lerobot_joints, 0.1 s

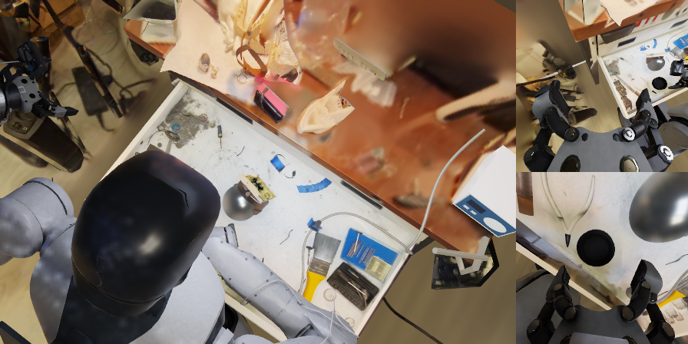R joints -49 -67 7 -119 -62 40 87, 205 26 72, 16 21 -97, 75 -67 -2, 113. L joints 121 -64 -163 -129 -3 -40 -80, 258 443 355, 76 -33 -56, -39 -92 1, 121. Camera 37 -237 1659, 23 16 -96, 58 -81 0
{"right_j1.pos": -49.2, "right_j2.pos": -66.5, "right_j3.pos": 7.5, "right_j4.pos": -119.0, "right_j5.pos": -62.1, "right_j6.pos": 39.7, "right_j7.pos": 87.4, "right_grip.pos": 94, "left_j1.pos": 120.8, "left_j2.pos": -64.2, "left_j3.pos": -163.1, "left_j4.pos": -128.7, "left_j5.pos": -3.4, "left_j6.pos": -40.4, "left_j7.pos": -79.8, "left_grip.pos": 100}

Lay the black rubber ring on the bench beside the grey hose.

{"right_j1.pos": -48.6, "right_j2.pos": -68.2, "right_j3.pos": 5.9, "right_j4.pos": -117.8, "right_j5.pos": -62.6, "right_j6.pos": 40.6, "right_j7.pos": 87.6, "right_grip.pos": 93, "left_j1.pos": 120.8, "left_j2.pos": -64.2, "left_j3.pos": -163.1, "left_j4.pos": -128.7, "left_j5.pos": -3.4, "left_j6.pos": -40.4, "left_j7.pos": -79.8, "left_grip.pos": 100}
